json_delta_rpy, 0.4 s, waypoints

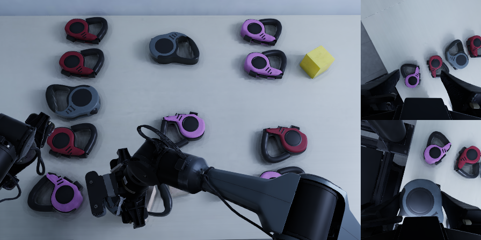R 140 119 112, -9 34 -94, 96 27 1, 89. L 217 321 176, 18 29 -94, 89 -45 3, 98. Camera 1 5 851, 40 -2 -92, 0 -100 2

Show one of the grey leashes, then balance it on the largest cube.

{"right": {"position": {"x": 2.0, "y": 0.5, "z": -6.3}, "rotation": {"roll": 0.1, "pitch": -0.4, "yaw": 0.2}, "grip": 0.49}, "left": {"position": {"x": 0.0, "y": 0.0, "z": 0.1}, "grip": 1.00}}
